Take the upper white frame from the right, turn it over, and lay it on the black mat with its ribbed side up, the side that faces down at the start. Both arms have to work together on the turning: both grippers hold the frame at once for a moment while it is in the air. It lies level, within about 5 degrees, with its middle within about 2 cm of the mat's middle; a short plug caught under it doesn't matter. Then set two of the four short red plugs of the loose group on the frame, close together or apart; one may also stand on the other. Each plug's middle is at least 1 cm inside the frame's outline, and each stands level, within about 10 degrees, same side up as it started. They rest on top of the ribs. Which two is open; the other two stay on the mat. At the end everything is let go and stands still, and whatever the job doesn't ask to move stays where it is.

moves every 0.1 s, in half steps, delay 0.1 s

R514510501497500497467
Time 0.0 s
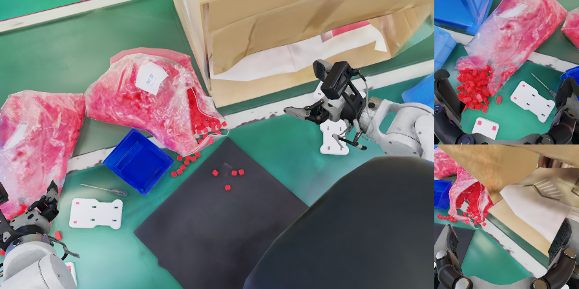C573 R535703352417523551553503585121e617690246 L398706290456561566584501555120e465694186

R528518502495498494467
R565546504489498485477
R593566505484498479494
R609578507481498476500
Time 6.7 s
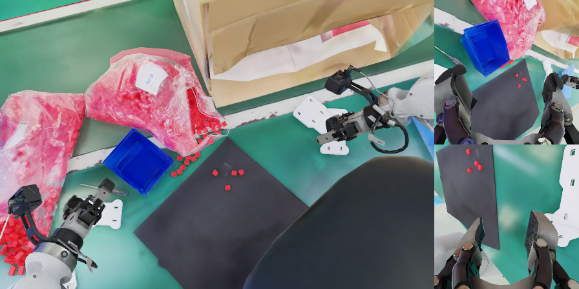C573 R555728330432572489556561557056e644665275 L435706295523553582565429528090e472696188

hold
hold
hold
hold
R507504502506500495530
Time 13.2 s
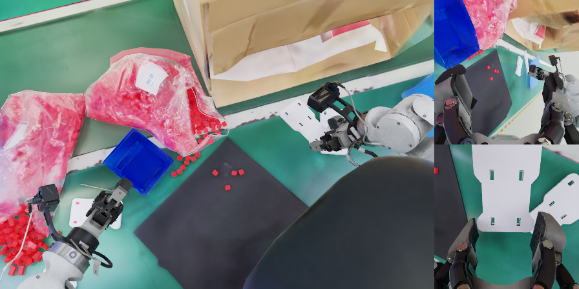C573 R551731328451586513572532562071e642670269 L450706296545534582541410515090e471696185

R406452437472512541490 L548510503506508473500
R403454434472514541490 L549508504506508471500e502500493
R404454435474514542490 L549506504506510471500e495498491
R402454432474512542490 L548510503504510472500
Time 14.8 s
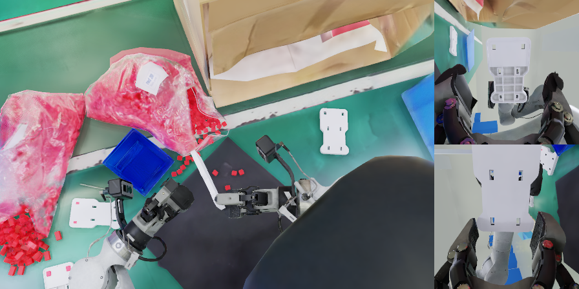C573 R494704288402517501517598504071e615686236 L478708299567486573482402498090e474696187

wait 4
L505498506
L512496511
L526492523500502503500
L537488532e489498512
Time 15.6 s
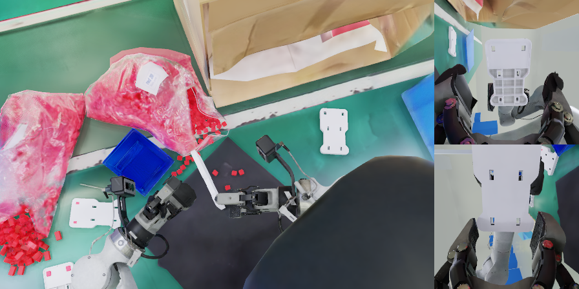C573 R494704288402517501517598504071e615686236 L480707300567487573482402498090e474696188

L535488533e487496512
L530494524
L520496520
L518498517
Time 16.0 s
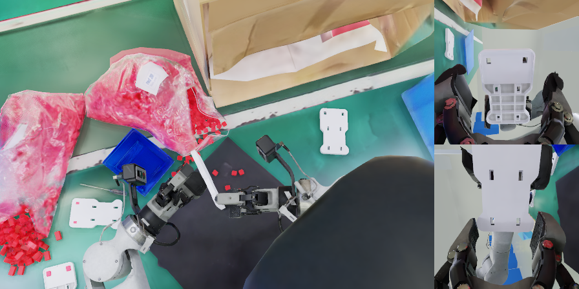C573 R494704288402517501517598504071e615686236 L487705306568487572483402498090e473696190

L509500510
L504500504
hold
hold
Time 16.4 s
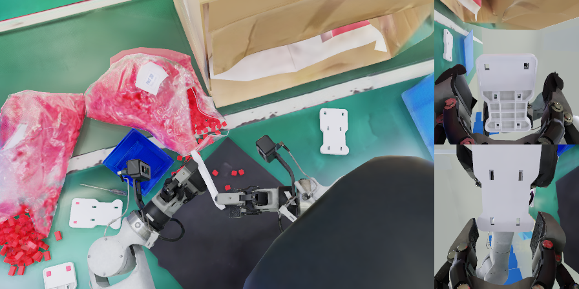C573 R494704288402517501517598504071e615686236 L488705308568487572483402498090e473696191

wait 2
L501500501499502501465
L500500500500502500465
L500500500500500500476
L500500500500500500483
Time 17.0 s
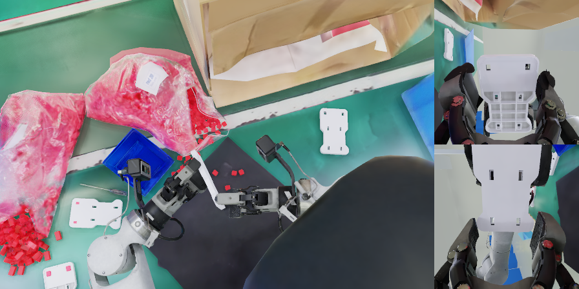C573 R494704288401517501517598504071e615686236 L488705308569487572483401499073e473696191

L500500500500500500483
L499500499500500500483
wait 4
R500502500500500500518
R500502500500500500518
R500500500500500500514
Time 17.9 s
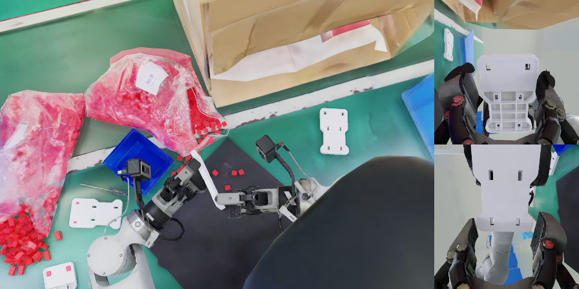C573 R494704288402517501517598504084e615686236 L488705308569487572483401499073e473696191

hold
hold
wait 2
R512498505
R526498511
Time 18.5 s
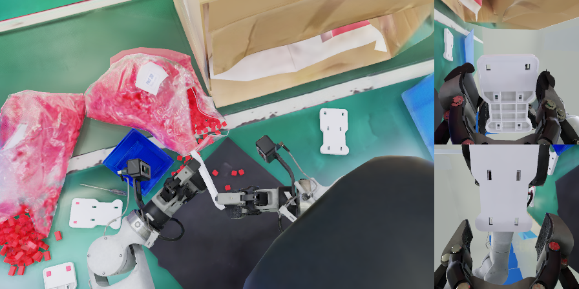C573 R495704288401517501517598504087e617685236 L488705308569487572483401499073e473696191

R561504526504498499500 L501506499498502507490
R589506539507496496500 L503510497496502514490
R577518544522488491500 L508520491491506532490
R552524540536478489500 L514530485488508546490
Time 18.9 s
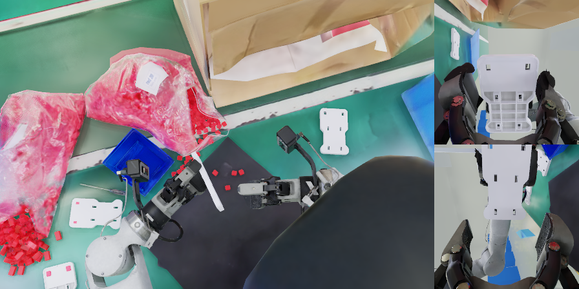C573 R508704294402519498518598511087e623682240 L489708307571498571495400503073e471695189

R529528536542476490500 L514530482489510553490
R521528535542476490500 L517530482489512553490
R518526532539476489500 L515530484489512553490
R518526535539476489500 L515530484489510553490
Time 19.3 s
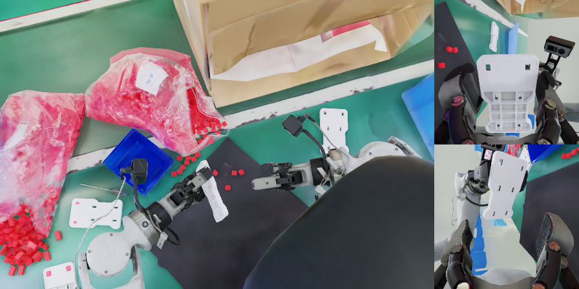C573 R513710301405527488520589542087e627684251 L491716303569533564533406512073e464693186

R517526533540476491500 L515530484489510553490
R517526533542476490500 L517530482489512553490
R518526532540476488500 L517528482489512553490
R518524532539476489500 L517528482489512553490
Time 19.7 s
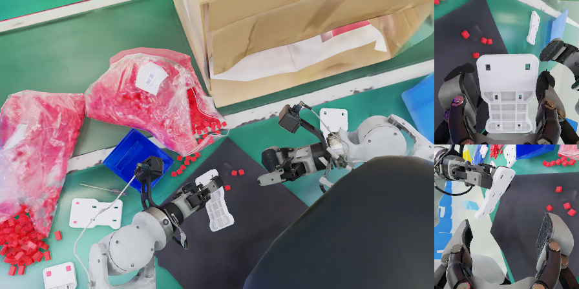C573 R516715306410538481516571568087e629685263 L492724299554563556566427518073e458690186

R518524535540476491500 L518530481487512552490
R518526535542476490500 L518530481487514552490
R518526535540476488500 L518530481487514552490
R517524533539476489500 L519530483487512552490
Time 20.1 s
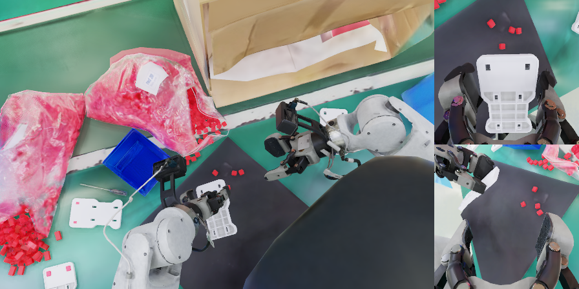C573 R520720312416551479506548588087e630684271 L494732295529585545590460518073e454687192

R518524532540476491500 L522532483487512552490
R518524532540476491500 L522534483487514552490
R517524533539476489500 L529554482491512541490
R515522535537476491500 L534572481493510528490
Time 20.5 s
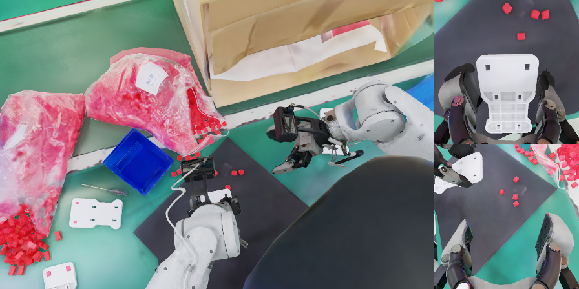C573 R524725318424562481492521598087e630683277 L497739292501593537599494514073e453685202

R513520529534480493500 L532572479494504514490
R511518525529484493500e518474532 L529558485
R506510513516490497500e528462540 L519536491
R508508506509494495500 L512520492
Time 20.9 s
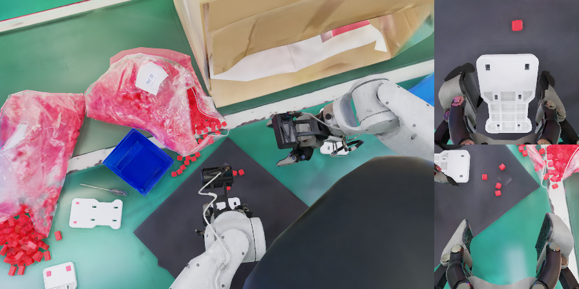C573 R526728323429568485481501598087e631681282 L502751289496594534599500513073e457687204

R506508500 L506508497e512510489
Re507490507 L504504499e510508491
Re507490507 L504500499
L503498503
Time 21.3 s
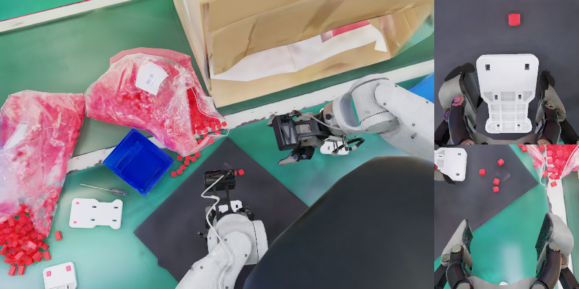C573 R526728323430570486480500598087e633679284 L502752288496594534599500512073e459689203

hold
hold
hold
hold
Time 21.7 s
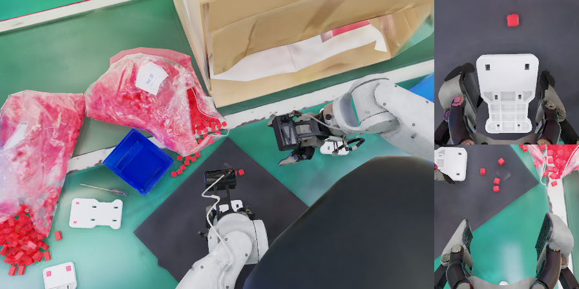C573 R526729323430570486480500598087e633678285 L503752288496594534599500512073e459689203

L500506500
L500512500
L500510500
L501508499
L501508499
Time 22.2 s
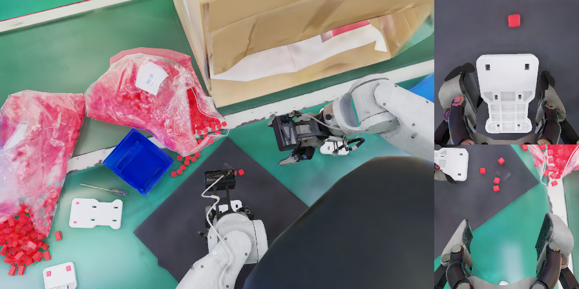C573 R526729323430570486480500598087e634678285 L502753289495594534599501512073e460689202

L501508499e513510488
L501508499e515510487
L503508497
L501506499
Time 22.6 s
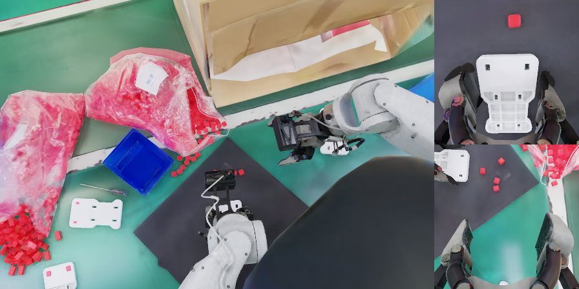C573 R526729323430570486480500598087e634678285 L502755289495594534599500512073e461690201

hold
L501504501
hold
hold
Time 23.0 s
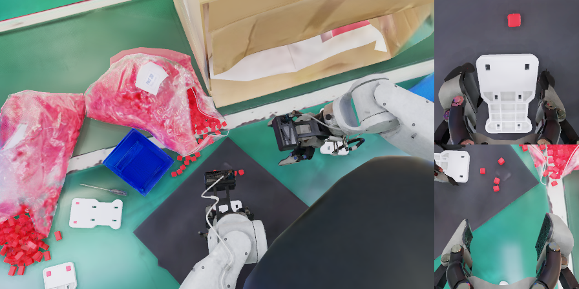C573 R526729323430570486480500598087e634678285 L503755289496594534599500512073e462690201

hold
hold
R500500500500500500460 L501502499501500499520
R500500500500500500460 L501502499500500500520
R500500500500500500460 L500502497500500500516
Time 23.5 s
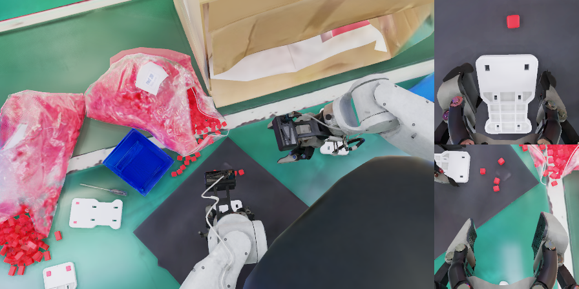C573 R526729323430570486480500598058e634678285 L503756289496594535599500512089e462691201

R500500500500500500470
R500500500500500500481
R500500500500500500491
hold
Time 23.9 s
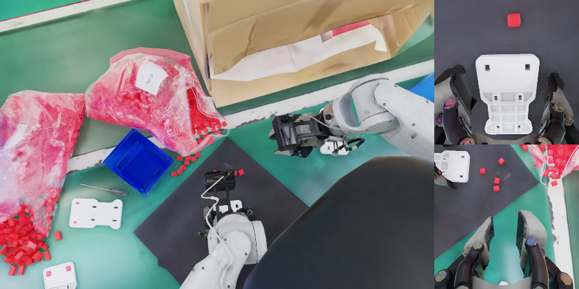C573 R526729323430570486480500598029e634678285 L503756289496594535599500512091e462691201

hold
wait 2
L500492500
L500484500
Re513474523 L490462495504506499500
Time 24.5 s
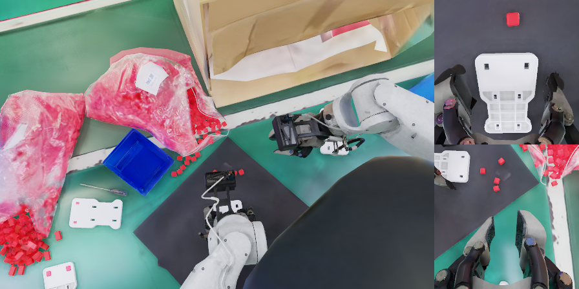C573 R526729323430570486480500598027e634678285 L503755288496594535599500512091e461690200

Re518468529 L479446492509510498500
R504502499 L454450479517520495500
L436458471526528493500
R489504497501494499500 L424468458529530490500
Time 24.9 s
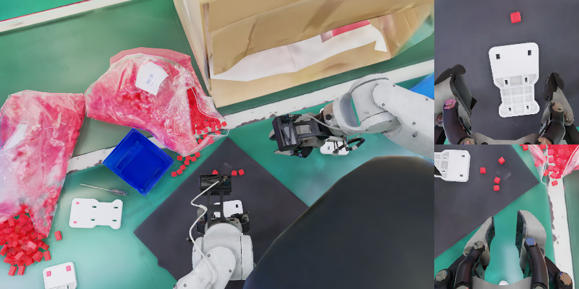C573 R527729323430570485480500598027e635674290 L496745285506589545600495497091e452685189

R479508495505488493500e495474558 L426468456529532490500
R454518490511476482500e466480597 L423470456527532492500
R436524485517464474500 L423470459527530492500
R423524483520458474500 L420470459527530492500
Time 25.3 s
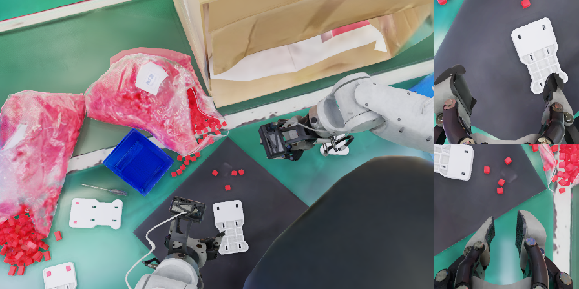C573 R519733319442579479464498593027e626676300 L483738276526576560595491471091e440673168

R416522484518460476500 L422470457526530493500
R413522484518460476500 L416474457527528494500e483438445
R416522484520460474500e363518563 L419472460529530493500e491452460
R419526484518462473500e361498560 L419476457526530493500
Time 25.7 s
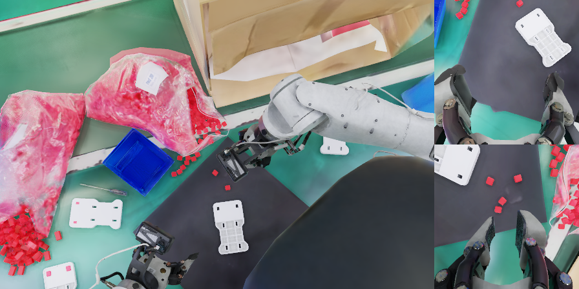C573 R505738315463590476440496580027e606683311 L472732269544562565586492449091e436661157

R424528487517462471500 L417476459526530493500
R448536493512476481500 L425478468522524494500
R472544498505490490500 L433482474519520497500
R500540503500498494500e488480519 L457486485513512496500
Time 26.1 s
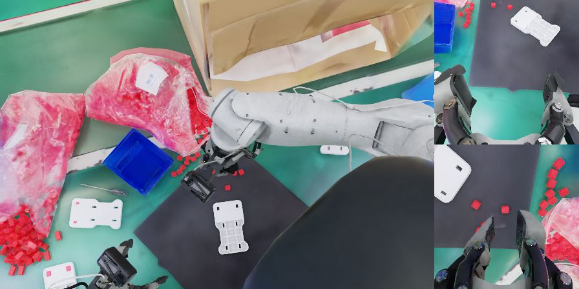C573 R491745312482596480422499563027e582684318 L458727260563546563571499430091e434656155

R505524503e501470531 L472494496506504497500
R513512515 L491496502e491492508
R512508513 L496498504e493490507
R511506509 L496500501
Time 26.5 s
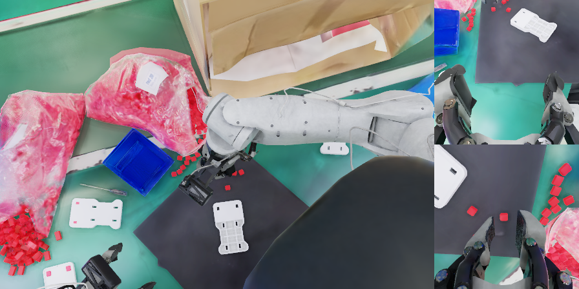C573 R491747311483597480421499562027e580682320 L455726259565543563570500428091e433656156

R509506508 L497498503
R509506508 L497500503
R509506508
R507506505
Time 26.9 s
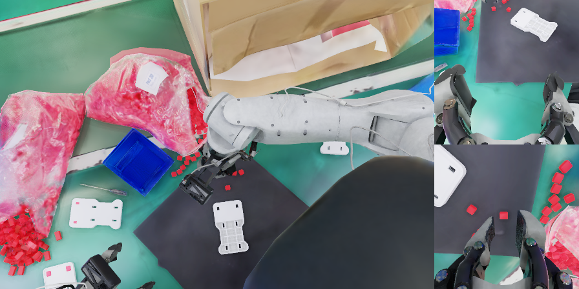C573 R491747312483597480422499563027e580681320 L455726259564543563570500428091e433655156

R504504502
R503502500
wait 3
R501506499500496500500
R503512497500494500500
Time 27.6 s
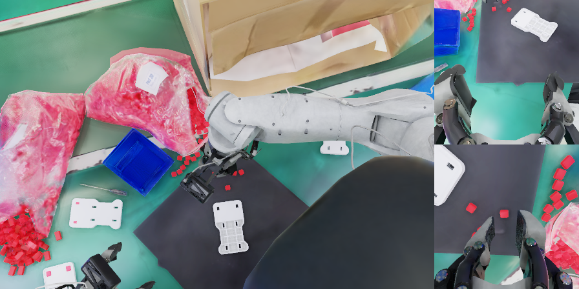C573 R492748312483596480422500563027e581681321 L455726259564543563570500428091e433656156

R503514500501494499500
R501514499e495476521
R500514497500496500500e494470527
R502510509
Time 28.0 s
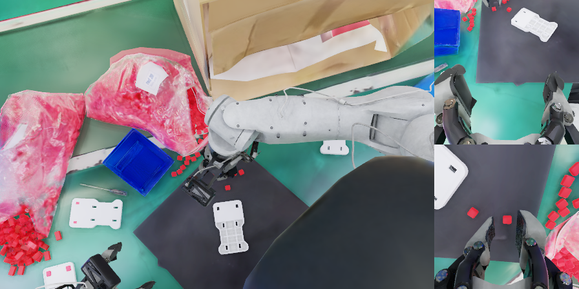C573 R493751311484596479420500560027e580680322 L455726259564543563570500428091e433656156

R500508508
R498510504
R499510501e494482514
R500508497e493476519
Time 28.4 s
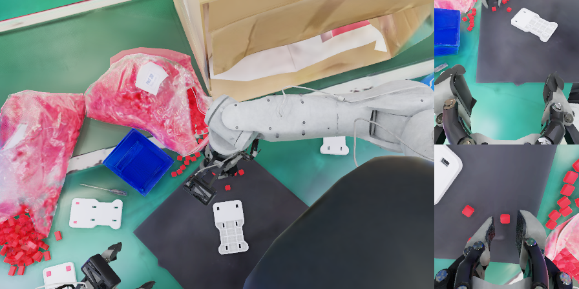C573 R492753311484596479420500560027e580677324 L455726259564543563570500428091e433656156

R501504507
R498502507
R498502504
R497502503e492482512
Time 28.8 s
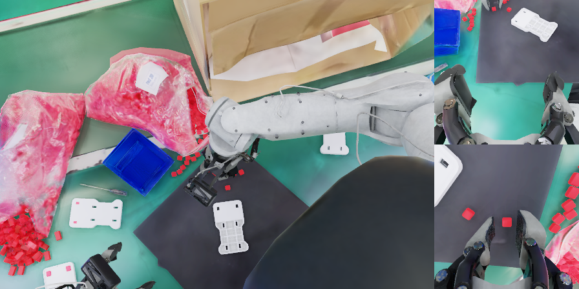C573 R493754312485597479420500560027e579675326 L455726259564543563570500428091e433656156

R499504501e492478515
R501502504
R501504504
R501504504
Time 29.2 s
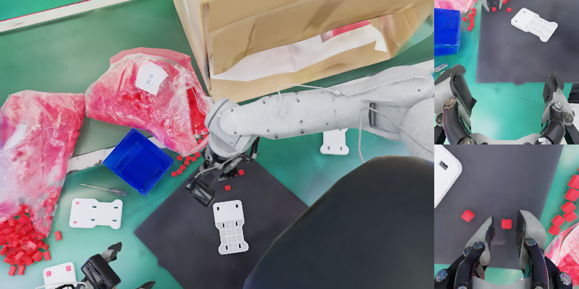C573 R492755311484596479420500560027e578672328 L455726259564543563570500428091e433656156

R501506504e492486509
R500500500
R500500500500500500500
R500498500
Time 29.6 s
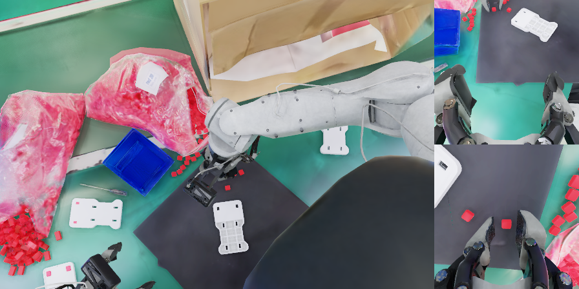C573 R492755311484596479420500560028e578671329 L455726259564543563570500428091e433656156

hold
hold
Re503508495
R500500500500500500473
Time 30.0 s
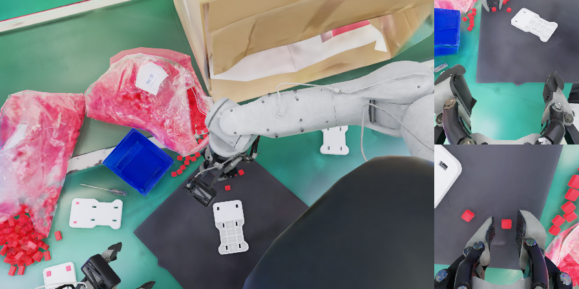C573 R493755311484596479420500560027e578671329 L455726259564543563570500428091e433656156

R500502500500500500473e500496503
R501502499500500500483e498494504
R501498501500500500489
R501498501500500500489
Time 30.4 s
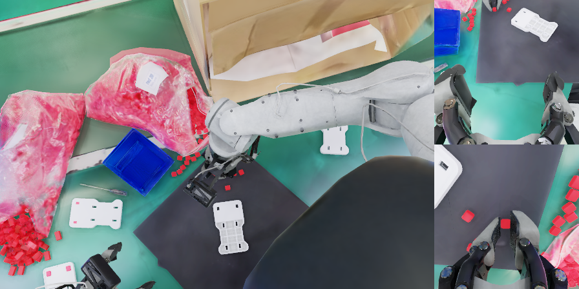C573 R493755311484596479420500560011e578671329 L455726259564543563570500428091e433656156

R500500500500500500489
R500490500
R500480500
R504458475
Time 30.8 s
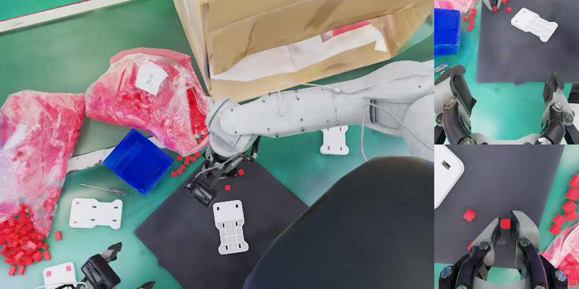C573 R493753311485596478420501560011e579670329 L455726259564543563570500428091e433656156

R508442452
R518460403
R525484373
R537500346499496499490
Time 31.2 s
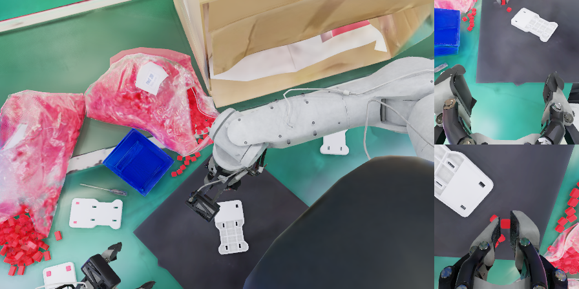C573 R495746299484597480421499561011e580670329 L455726259564543563570500428091e433656156

R537500346
R526508380
R520520412
R512518457
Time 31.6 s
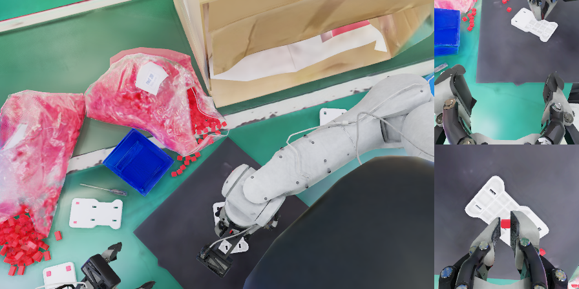C573 R501748272484597480420500560011e579676325 L455726259564543563570500428091e433656156

R507510475e486498502
R500504494e487492506
hold
hold
